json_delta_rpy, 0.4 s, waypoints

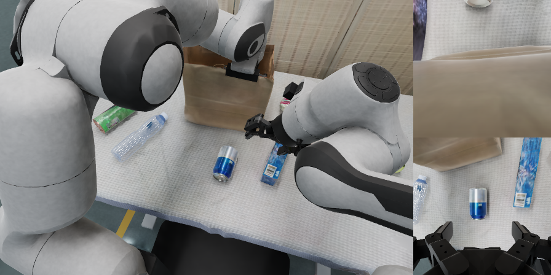R 361 -39 248, 18 33 -93, -5 -94 -34, 85. L 601 61 151, -4 0 -100, 1 100 0, 66. Camera -15 6 811, 52 15 -84, 28 -96 1

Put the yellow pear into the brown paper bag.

{"right": {"position": {"x": 0.0, "y": 0.0, "z": -0.1}, "rotation": {"roll": 0.0, "pitch": -0.1, "yaw": 0.1}, "grip": 1.00}, "left": {"position": {"x": 1.1, "y": 0.8, "z": -17.5}, "rotation": {"roll": 0.1, "pitch": -0.2, "yaw": 0.0}, "grip": 0.31}}
